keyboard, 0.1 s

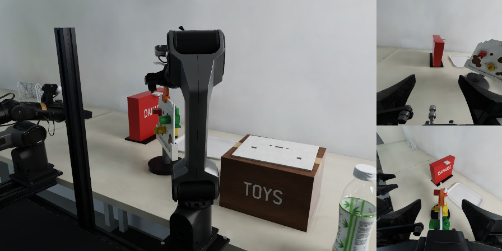R -64 200 990, -27 56 79, 95 0 32, 99. L -381 307 1067, 58 26 77, 81 -7 -58, 100. Camera 491, 0 31 95, 100 0 0

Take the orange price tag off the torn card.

R> x4
